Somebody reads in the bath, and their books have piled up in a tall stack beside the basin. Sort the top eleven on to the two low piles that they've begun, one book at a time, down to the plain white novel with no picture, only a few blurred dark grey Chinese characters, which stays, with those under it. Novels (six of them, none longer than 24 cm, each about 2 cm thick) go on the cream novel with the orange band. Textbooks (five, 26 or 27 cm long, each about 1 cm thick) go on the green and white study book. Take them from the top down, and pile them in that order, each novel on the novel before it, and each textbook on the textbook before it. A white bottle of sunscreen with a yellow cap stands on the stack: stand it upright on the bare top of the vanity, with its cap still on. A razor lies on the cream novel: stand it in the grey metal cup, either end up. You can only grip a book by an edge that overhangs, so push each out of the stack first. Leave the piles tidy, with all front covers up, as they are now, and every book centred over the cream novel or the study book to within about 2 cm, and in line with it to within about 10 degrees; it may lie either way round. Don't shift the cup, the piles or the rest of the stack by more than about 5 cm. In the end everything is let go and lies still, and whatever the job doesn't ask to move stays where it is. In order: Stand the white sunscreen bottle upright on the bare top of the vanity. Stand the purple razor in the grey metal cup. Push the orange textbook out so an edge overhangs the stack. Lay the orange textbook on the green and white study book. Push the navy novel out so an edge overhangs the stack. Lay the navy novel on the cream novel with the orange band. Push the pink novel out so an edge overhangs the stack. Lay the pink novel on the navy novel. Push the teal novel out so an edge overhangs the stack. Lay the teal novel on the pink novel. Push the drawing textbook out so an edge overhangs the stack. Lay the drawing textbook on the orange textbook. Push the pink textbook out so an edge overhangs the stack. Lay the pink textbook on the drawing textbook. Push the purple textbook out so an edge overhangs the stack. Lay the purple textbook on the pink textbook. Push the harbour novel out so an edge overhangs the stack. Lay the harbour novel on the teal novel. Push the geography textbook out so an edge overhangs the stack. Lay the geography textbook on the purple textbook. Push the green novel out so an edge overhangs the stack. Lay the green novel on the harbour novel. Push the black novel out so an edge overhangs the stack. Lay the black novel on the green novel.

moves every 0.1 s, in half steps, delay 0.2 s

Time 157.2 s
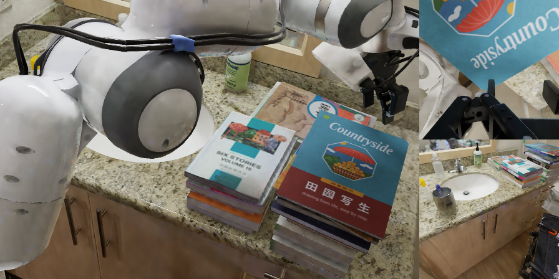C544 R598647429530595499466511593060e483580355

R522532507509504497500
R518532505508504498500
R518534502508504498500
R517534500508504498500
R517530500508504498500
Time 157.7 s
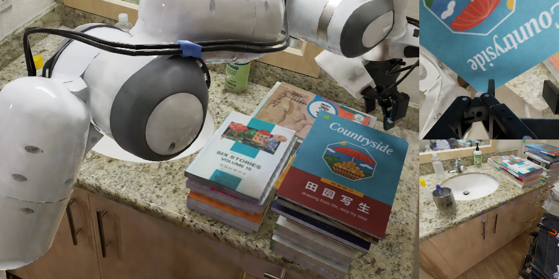C544 R599650430530595500466511593060e484582356

R516526498508504498500
R514522500508504498500
R513518499508504498500
R513518499508504498500
R513518499508504498500
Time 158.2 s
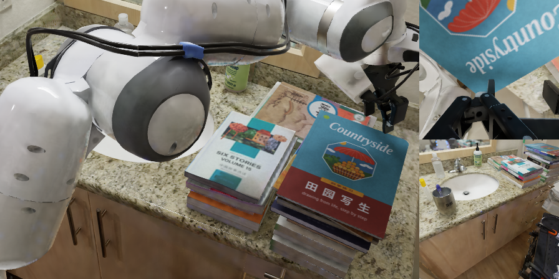C544 R600652430530595500466511593060e485582357

R511516498507504497500
R508510498506504499500
hold
hold
R496496502
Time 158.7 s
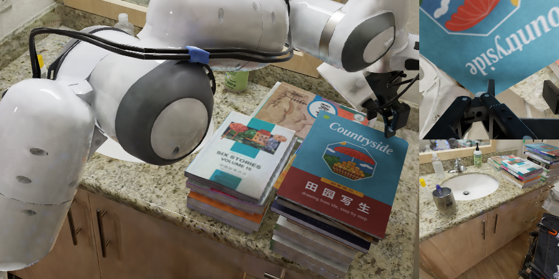C544 R602655429531595503467508594060e485582356

R497496501
R498496499
R498496499
R498496499
R498496499
R498496499
hold
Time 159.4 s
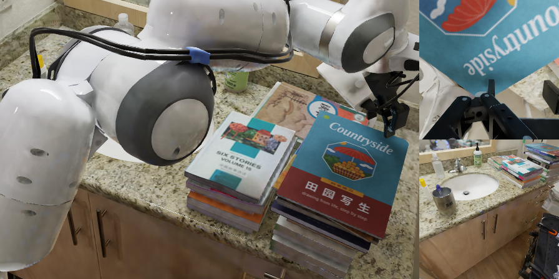C544 R601654430531595503468507594060e485582356

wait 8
R498514499
R498526499
R501530498
R503528499
R503520495
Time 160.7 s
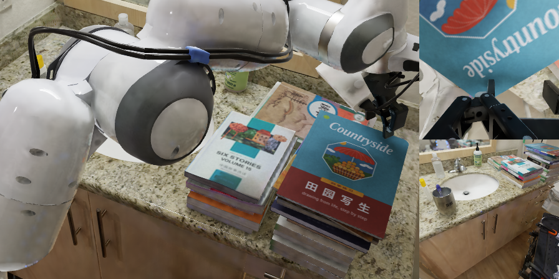C544 R600656430530595503468508594060e485582356

R503514492
R500510486
R498510482
R494510477
R494510474
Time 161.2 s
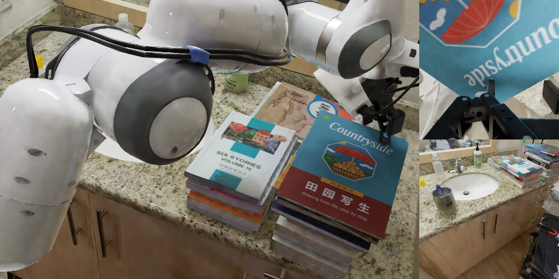C544 R600658429530595503468507594060e485581355

R491510474
R491510474
R494510474
R496510478
R498510482
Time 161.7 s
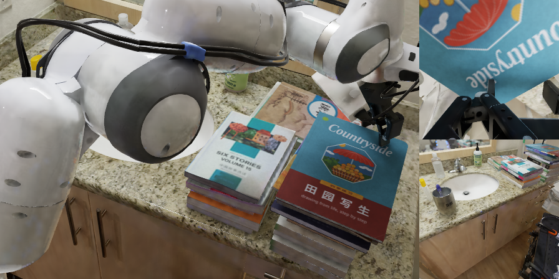C544 R598657426530595504468506595060e483579353

R500510486
R501510488
R501510488
R502510489
R502510489
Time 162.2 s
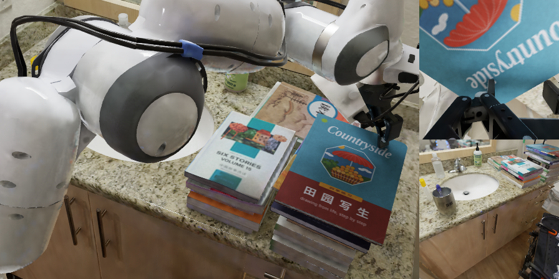C544 R598657425530595504468506595060e482578353

R502510489
R502510489
R502510489
R501510491
R501510491
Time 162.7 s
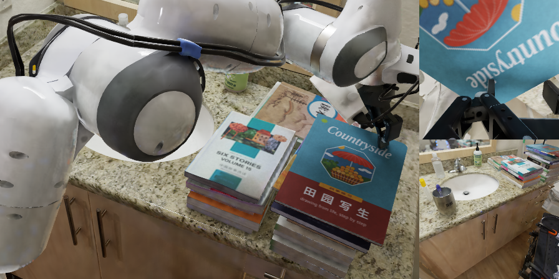C544 R598657425532595504468507594060e482577352

R501510491
R501510491
R492510476
R485510461
R479510449
R475510444
R477506455
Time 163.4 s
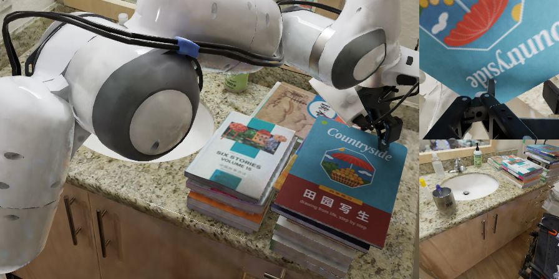C544 R597658422532595504468507594060e481575351

R481504468
R491478492
R502452511
R496434507502508508500
R488418499504516515500
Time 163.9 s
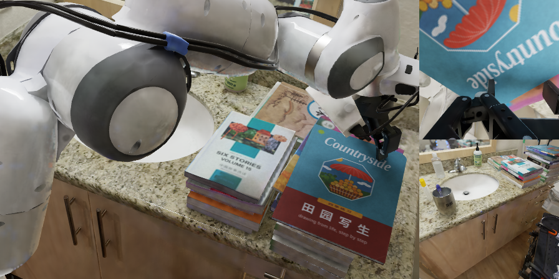C544 R595657416531595503468508595060e478571347

R475424480511528522500
R462440467517536528500
R454456457519540532500
R450466449520542535500
R444472447520544535500
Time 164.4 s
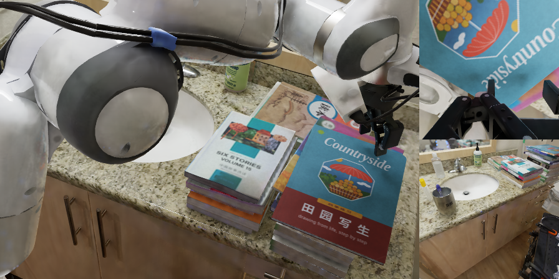C544 R589649410519598502482501598060e476569344

R441472448520544535500
R442472451520544535500
R442470453520544535500
R446470458518544534500
R448470462517542536500
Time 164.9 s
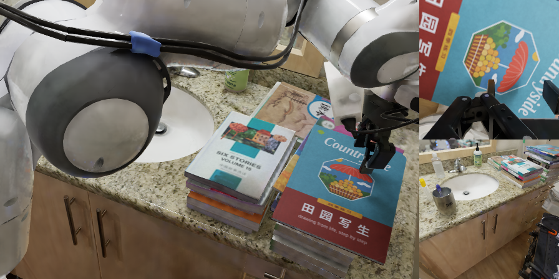C544 R579647397498600508510492599060e475565337

R452470467516542537500
R457470471516542537500
R465470474514542536500
R470470477513542538500
R472470481513542538500
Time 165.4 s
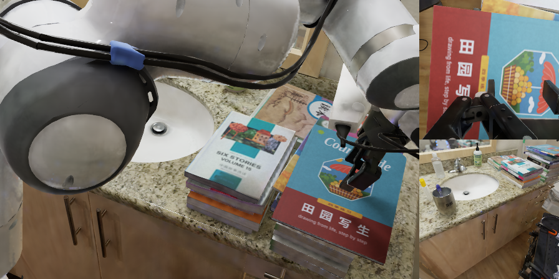C544 R570646386479596518537491592060e474563332

R475470483513542538500
R480472487510542538500
R483472489510542538500
R488474492509540540500
R492476494509540540500
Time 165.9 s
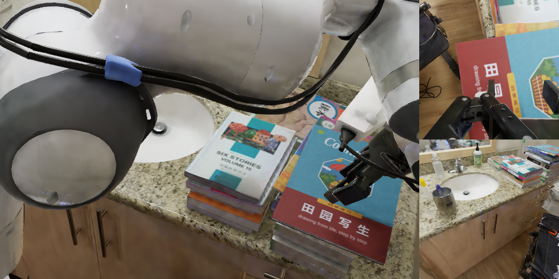C544 R563644378461587531563500578060e476563328

R498480496508540542500
R501480496508540542500
R504482498507538543500
R505480496505538542500
R508482496505538542500
